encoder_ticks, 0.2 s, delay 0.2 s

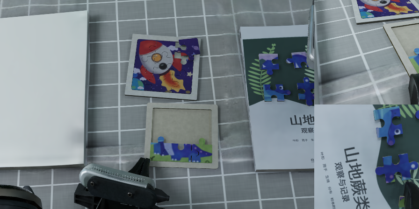R joints 5 106 -63 20 49 -91, 339 -214 53, 8 28 -96, 99 -16 4, 6. L joints -84 116 -25 -70 -66 4, 210 50 14, 88 -23 -42, -26 -97 -1, 0. Camera -25 19 711, 43 2 -90, 1 -100 -2
2105,3259,1334,2274,2603,1016,6,1087,3366,1762,1250,1294,2097,0

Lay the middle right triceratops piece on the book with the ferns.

2073,3298,1310,2266,2646,863,3,1087,3366,1762,1250,1294,2097,0
